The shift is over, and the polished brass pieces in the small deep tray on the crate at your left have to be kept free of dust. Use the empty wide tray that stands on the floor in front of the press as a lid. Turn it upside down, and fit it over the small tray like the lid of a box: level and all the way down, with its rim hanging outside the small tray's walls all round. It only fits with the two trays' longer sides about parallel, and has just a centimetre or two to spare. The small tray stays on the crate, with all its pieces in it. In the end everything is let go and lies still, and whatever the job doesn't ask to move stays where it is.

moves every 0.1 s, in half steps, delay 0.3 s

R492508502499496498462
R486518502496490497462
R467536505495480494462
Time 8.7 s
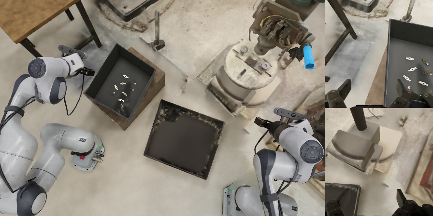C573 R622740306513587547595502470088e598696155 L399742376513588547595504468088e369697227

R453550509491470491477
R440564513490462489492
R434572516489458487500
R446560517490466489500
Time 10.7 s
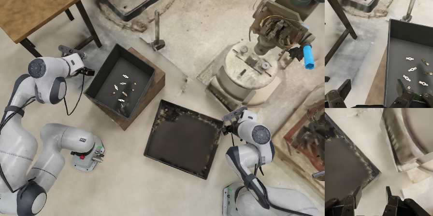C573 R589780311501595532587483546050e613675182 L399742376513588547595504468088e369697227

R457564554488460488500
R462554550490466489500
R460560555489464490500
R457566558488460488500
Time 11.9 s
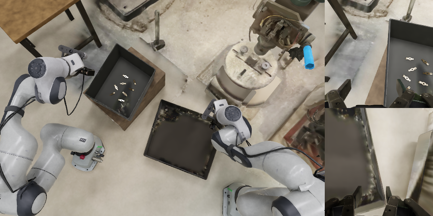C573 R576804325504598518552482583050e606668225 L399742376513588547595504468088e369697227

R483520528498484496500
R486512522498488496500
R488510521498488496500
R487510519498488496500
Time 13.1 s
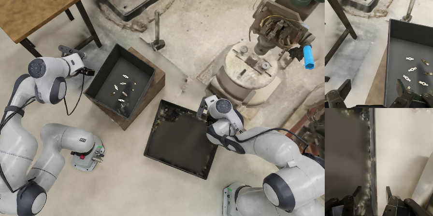C573 R571813331505599514536485592050e604671241 L399742376513588547595504468088e369697227

R495498509
R495498509
R495498509
R495498509
R495500509
R496502506
R500502504
hold
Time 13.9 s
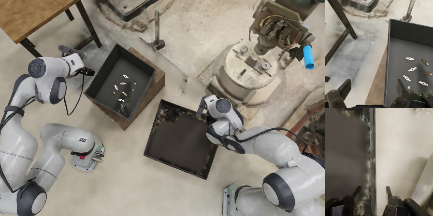C573 R571812332505599515535485592050e604671241 L399742376513588547595504468088e369697227

hold
hold
R504500500
R504500500
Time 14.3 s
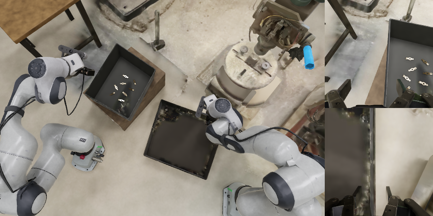C573 R570813332505599515535484592050e604672242 L399742376513588547595504468088e369697227

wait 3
R502508499496502500500
R502516499494502501500
R500534500488502503500
R498548501484500508500
R496558500480502510500
R494562501478502510500
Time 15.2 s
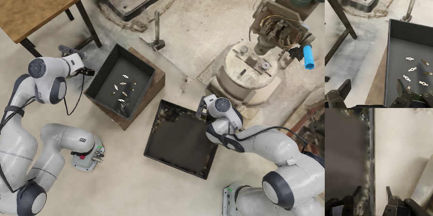C573 R571814332506599513535486593050e604672243 L399742376513588547595504468088e369697227

R492556502482504509500
R489548501486502509500
R487532502490502507500
R488520499494502505500
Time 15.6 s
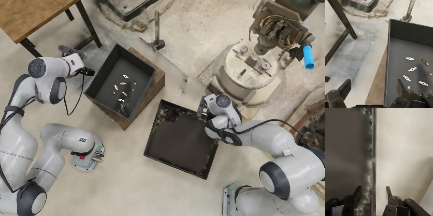C573 R572822332503600504534495594050e604675251 L399742376513588547595504468088e369697227

R490508498497504504460 L511498490500504500500
R491500495497504504460 L520494481498508501500
R491490495499504503460 L541488460497518504500
R492482493499504503464 L560482440495526504500
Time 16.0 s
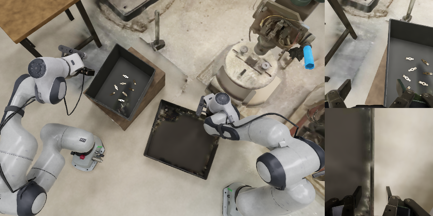C573 R572827333502600500534499594050e604678256 L399742376513588547595504468088e369697227

R492482493499504503479 L554478443496524502500
R492468488500504504490 L561470433498528501500
R494454487504504503493 L563468428498530501500
R493442486505502502493 L568468420498532501500
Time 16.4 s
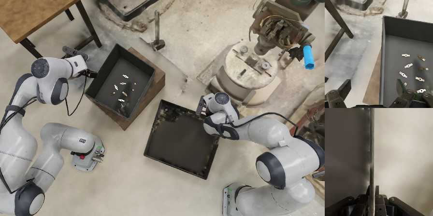C573 R571827333502600500534499594009e603678256 L404743373513589544592505462088e366697227

R490420480511502499493 L573466416496534502500
R490404474516502497493 L572466414496536502500
R491392467521502497494 L574466413496536502500
R493412468519502498495 L553474435498528501500
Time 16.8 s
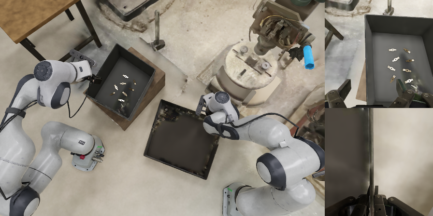C573 R571824333502600500535500594006e604677254 L414740363518590539586506449088e360701226

R492406461524504495495 L553474435498528501500
R492402455527504491495 L556474431496530500500
R490394452533504491495 L564472420494532501500
R492412455528504493495 L549476436496526500500
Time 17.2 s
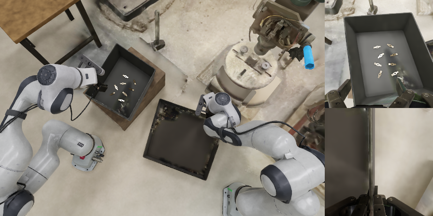C573 R569815332503600505534494594005e604673245 L422737355521591535578506438088e354704227

R490408447530504492495 L551474435496526502500
R488406443530504494495 L556474431496528502500
R486398438534504492495 L565472422495532503500
R489418445529504495495 L550476438496526502500
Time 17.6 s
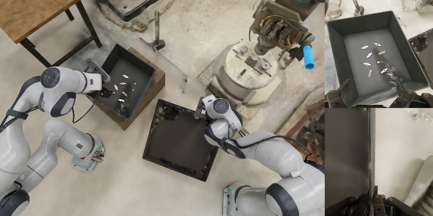C573 R568804329508598516533483593005e604669232 L430735347524592530570505429088e350704229

R487416440530506494495 L552476437495528503500
R486414434530506494495 L557478435493530503500
R483408428534506492495 L567476428491534504500
R487426437529504495495 L554480443491526504500
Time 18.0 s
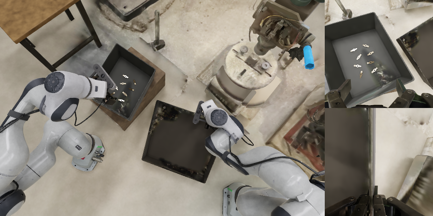C573 R566794324512595527531470590005e605668218 L438732338526593527561506421088e346704231

R487422435530504494495 L559480443491526504500
R487420431532504493495 L562482439489528505500
R483416424534504492495 L570480429490532507500
R486432438530502497495 L554484443492526506500
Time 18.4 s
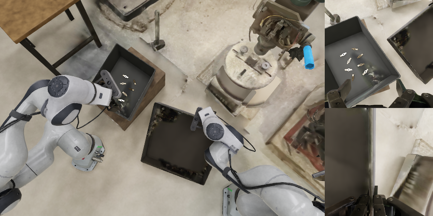C573 R563784318516591538530459586005e605669202 L445730330528593523551505414088e343703234

R483430433532502498495 L557486439492528506500
R482430431534502497495 L560490436491528504500
R480426421538502495495 L568490425489532505500
R485440436530502499495 L552492442491524504500
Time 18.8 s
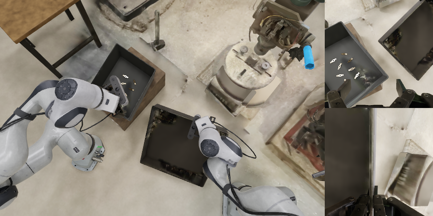C573 R561775310521585548528448581005e608673187 L453728322528594518541505409088e343699239

R480440432533500500495 L555494438492526506500
R479442428533498500495 L557496435492526506500
R476438418535498499495 L567496423489530505500
R481452434529498500495 L553496439491524504500
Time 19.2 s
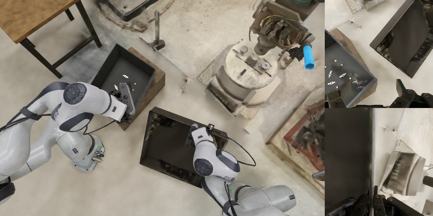C573 R558767302526577558525437573005e612679175 L461728314528595512530504405088e343695243

R480454427530498501495 L557496439491524504500
R480458425530498501495 L562496435491526504500
R477454416533498500495e562564444 L571498426491530504500
R483466433525498501495e552552457 L558496441493524503500
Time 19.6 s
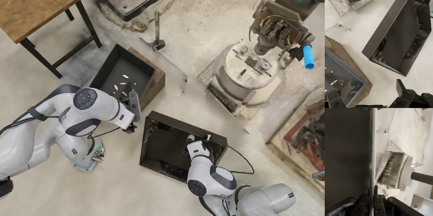C573 R554759292530567568521426564005e618686164 L468728304527596507518502402088e345690247

R480468427527498500495 L563498441493524503500
R480470425527498500495 L567498437492526502500
R477468416530500499495 L576498428492530502500
R483476433524500499495 L561496442492524502500
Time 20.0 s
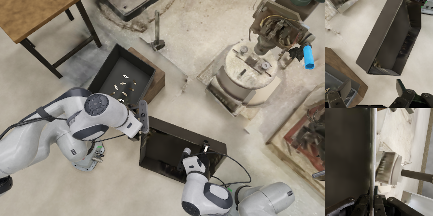C573 R551754283531557576517418555005e622691159 L475729297525597503509500400088e348686250

R481480429524498499495 L563498438492524502500
R480482427526498499495 L567498437490526503500
R477482416528498498495 L575498426489530501500
R484488434522498500495 L563496441492524502500
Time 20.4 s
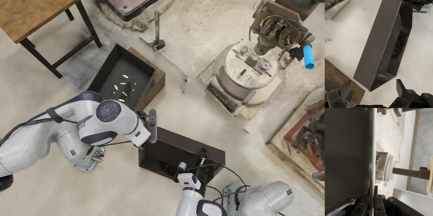C573 R547750273534546582514411544005e625696156 L482730288523597499498499400088e352682254

R484490434522498500495 L565500437492524502500
R483494437522498500495 L568502434492524502500
R481494429524498499495 L575504426490526503500
R485494436522500500495 L579512420490526503500
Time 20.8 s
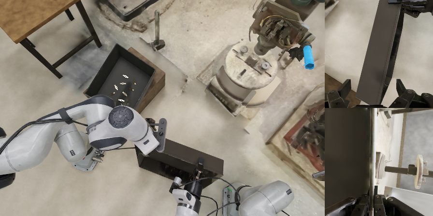C573 R543747262535534587509406533005e626699153 L490731280521598494488497401088e358678258

R488496448519500502495 L582518421490526503500
R494498465515502504495 L579520424489524501500
R502498481510502506495 L560514444491518500500
R506498495505504506495 L551512453491514500500
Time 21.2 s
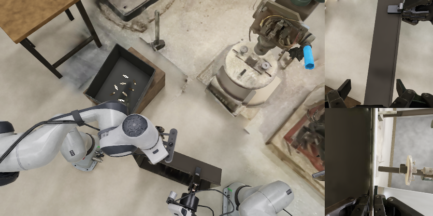C573 R539746252534523591504403523005e626702151 L498733271519598491478495403088e365674262

R510498502503504507495 L545510460493512499500
R509498505502502508495 L542508462496510500500
R509498505502502508495 L538508464496510500500
R509498505502502508495 L534506470496508500500
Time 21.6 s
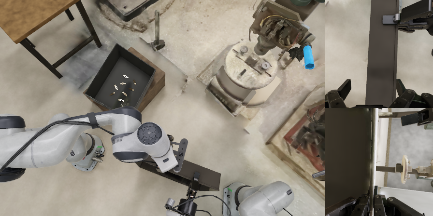C573 R537746248535518592503402519005e625704150 L506737263517598487471493405088e373671266

R509498505502502508495 L528502480497506499500
R509498505502502508495 L526502485
R508498503502502508495 L524502486
R508498503503502505495 L524502486499504498500
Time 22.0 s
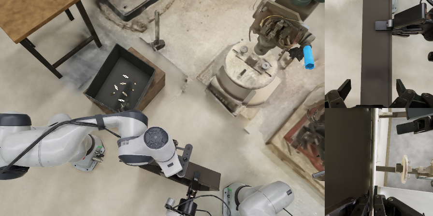C573 R537746248535518592503402519005e625704149 L509739259516598485467491406088e377670268

R508498503 L524502486
R508498503 L525502488500504500500
R508498503 L522500491
R508498503 L518498496
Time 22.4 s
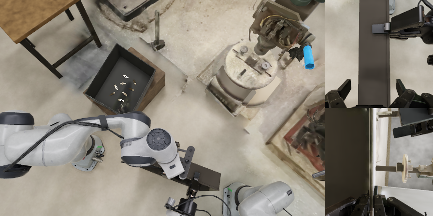C573 R537746248535519592505402518005e625706148 L511740257516597484466490406088e379669269

R508498503 L517496498
R508498503 L513494500
R508498503 L513494500
R507498501 L512494501
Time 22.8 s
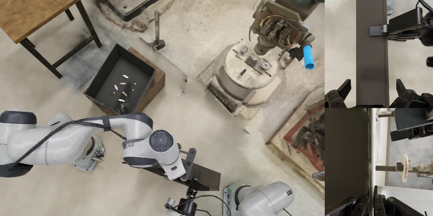C573 R537746248535519592506402518005e625707148 L512741256516597483465490407088e381669270

R507498501 L512494501
R504498500 L512494501
R504498500 L512494501
R504498500 L512494501
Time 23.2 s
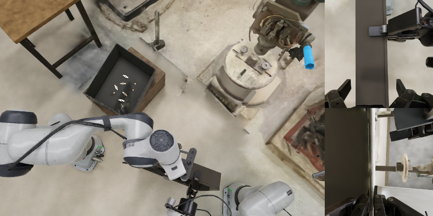C573 R538746248535518592507402517005e625708147 L513741255516597483465490407088e381669270

R504498500 L511496499
R504498500 L508498498
R504498500 L506500499
R504498500
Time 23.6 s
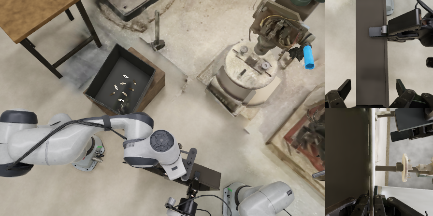C573 R538746248535518592507402517005e625708147 L513740256516597484464490407088e381669270

R504498500
R504498498
hold
hold
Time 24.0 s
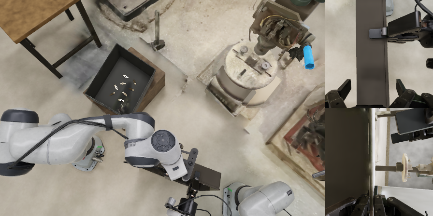C573 R538746248535518592507402517005e625708147 L514740256516597484464490407088e382669271

hold
hold
hold
hold
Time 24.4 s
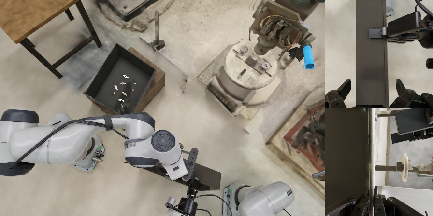C573 R538746249535519592507402517005e625708147 L514740256516597484464490407088e382669271

hold
hold
hold
hold
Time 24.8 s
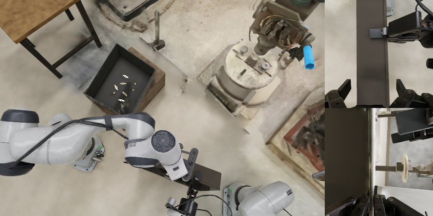C573 R538746248535519592506402518005e626708147 L514740256516597484465490407088e382669271

L504508505501498502500
L511516508
L511518508
L509516505
L505520502
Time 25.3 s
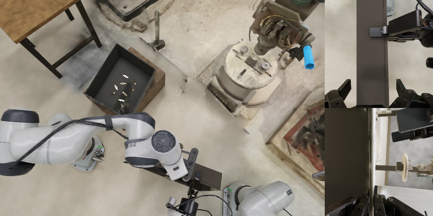C573 R539746248535519592506402518005e626708147 L514741256516597484465491407088e383669271

L504524500
L504532498
L504542498
L502552499
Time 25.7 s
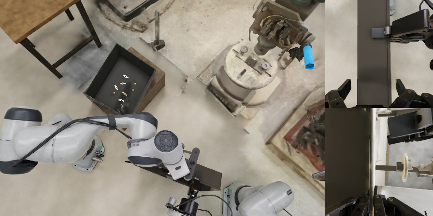C573 R539746248535519592506402518005e626708147 L516743256515598484465490407088e385669272

L502558499
L500560500
R496498500 L500558500
R496498500 L499548503
